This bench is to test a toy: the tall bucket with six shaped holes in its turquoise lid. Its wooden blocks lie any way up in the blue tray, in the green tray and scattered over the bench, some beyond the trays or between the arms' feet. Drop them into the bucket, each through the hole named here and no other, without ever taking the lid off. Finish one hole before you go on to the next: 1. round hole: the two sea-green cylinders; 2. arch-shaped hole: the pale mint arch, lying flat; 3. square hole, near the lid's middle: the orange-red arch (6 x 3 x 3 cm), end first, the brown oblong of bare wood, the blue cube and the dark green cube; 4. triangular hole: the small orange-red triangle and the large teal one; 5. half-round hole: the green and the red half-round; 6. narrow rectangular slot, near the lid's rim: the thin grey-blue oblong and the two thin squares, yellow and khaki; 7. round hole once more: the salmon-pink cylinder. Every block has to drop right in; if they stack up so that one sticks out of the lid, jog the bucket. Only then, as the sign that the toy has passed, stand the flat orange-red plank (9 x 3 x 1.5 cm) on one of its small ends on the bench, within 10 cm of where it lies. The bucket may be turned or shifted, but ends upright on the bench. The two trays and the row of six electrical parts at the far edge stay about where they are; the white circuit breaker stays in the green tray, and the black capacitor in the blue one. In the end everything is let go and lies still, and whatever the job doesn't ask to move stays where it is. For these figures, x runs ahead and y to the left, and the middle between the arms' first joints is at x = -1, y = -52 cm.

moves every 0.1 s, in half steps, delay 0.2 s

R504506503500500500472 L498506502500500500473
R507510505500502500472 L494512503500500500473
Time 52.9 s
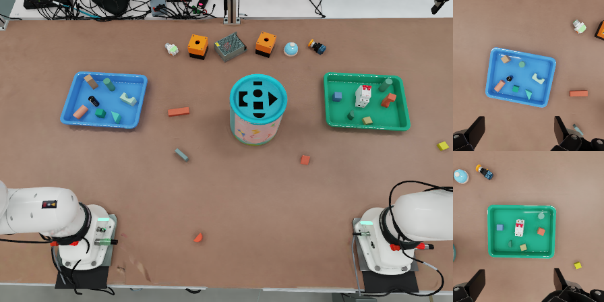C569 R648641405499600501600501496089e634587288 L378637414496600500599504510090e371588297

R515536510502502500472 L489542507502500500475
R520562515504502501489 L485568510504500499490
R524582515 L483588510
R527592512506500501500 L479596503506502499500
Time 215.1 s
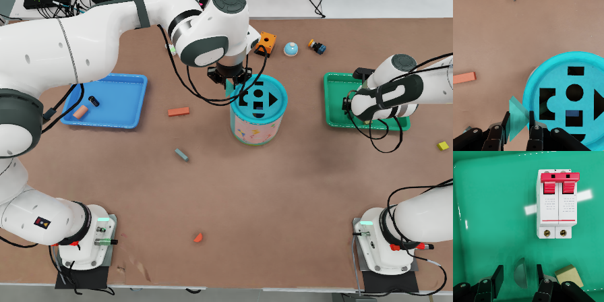C569 R624748389501600510599500483048e628594310 L501688382501599511600500495027e398601316

R499496494500500500460 L599490501502502502490
R499498492500500500469 L601496502
R499500492498500500484 L603500500502502502490
R499500494498500500484 L585502501
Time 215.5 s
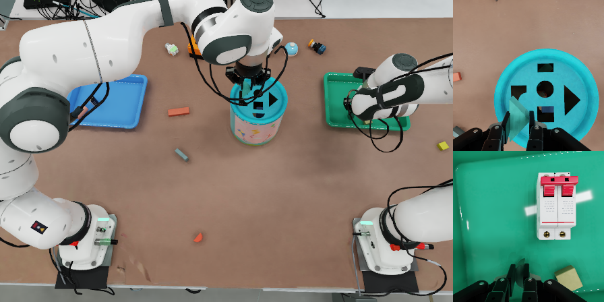C569 R624748389501599510599500483016e628594310 L514687381501599510600500492027e407608320

R501500496500500500484 L578506503
L574512506502500500490
L566516507
L558518506
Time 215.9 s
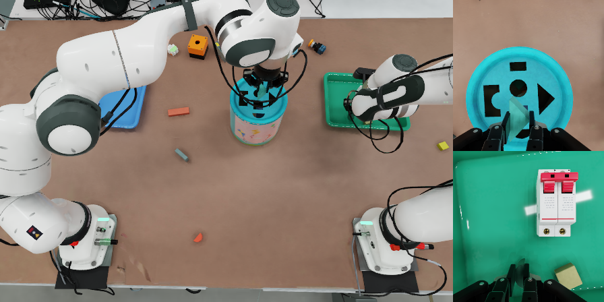C569 R624748388501599510599500483016e628594309 L527689379500599510599501490027e418619322

L544520506
L533520507
R500496502 L521516507
R500490502 L513512508504500501490
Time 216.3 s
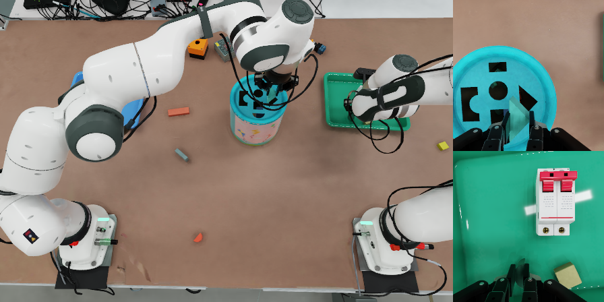C569 R624747388501599510599500483016e628594309 L535693379501599510599500490027e425628322

R500480502 L505508507
R500470500 L503504506
R500458498 L503502506
R498454498 L505500507
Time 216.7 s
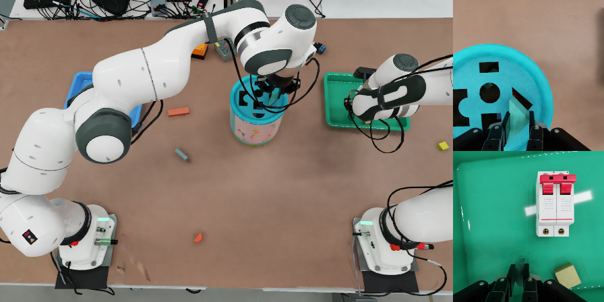C569 R624746389501599510599500483016e628593308 L537697379500600509599500490027e428631322

R499462496 L505500507
R499466496 L505498507
R501472496 L505498507
R501476496 L505498507
